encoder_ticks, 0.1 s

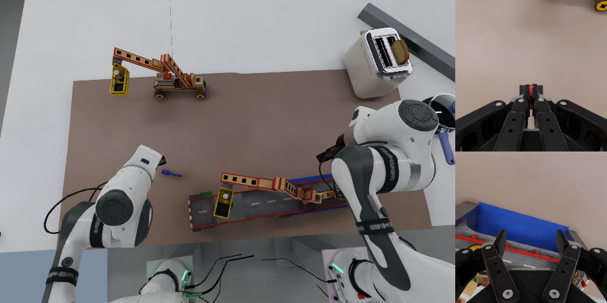R joints -55 -31 63 -117 28 101 -22, 461 -220 237, 0 0 -100, 38 -93 0, 67. L joints 0 -32 -8 -151 8 147 -21, 484 398 210, 48 12 -87, 21 -98 -2, 6. Camera 324 140 934, 23 -2 -97, -5 -100 1
1417,1697,2766,718,2361,3192,1799,67,2050,1684,1956,331,2137,3724,1804,6

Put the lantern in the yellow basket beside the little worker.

1417,1697,2766,718,2361,3192,1799,68,1990,1617,1973,314,2100,3682,1840,0
